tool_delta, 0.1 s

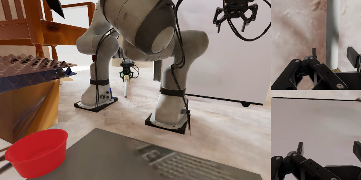R 430 -70 687, 20 88 42, -91 0 42, 87. L -87 318 1367, 0 99 -15, -100 -1 -5, 58. Camera 333, 0 29 96, 100 0 0

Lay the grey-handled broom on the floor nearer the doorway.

L500500500
